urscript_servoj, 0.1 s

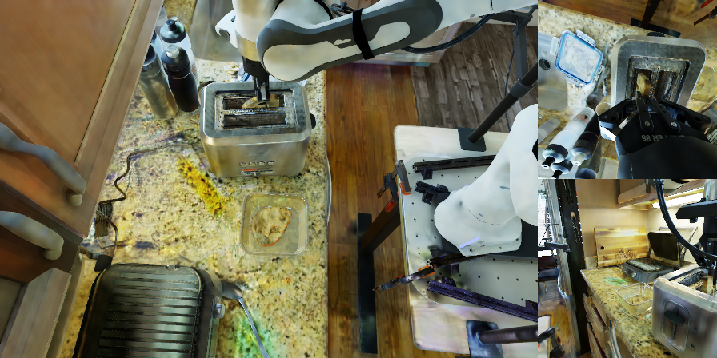R joints -13 6 -4 -114 -1 121 -29, 553 -180 203, 0 -4 -100, -20 98 -4, 8. Camera 494 360 850, 3 -45 -89, -100 -8 0
servoj([-0.2351, 0.0966, -0.0699, -1.9889, -0.0251, 2.1189, -0.5055])
rq_move(231)

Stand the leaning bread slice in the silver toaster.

servoj([-0.2331, 0.1136, -0.0694, -1.9798, -0.0360, 2.1381, -0.4938])
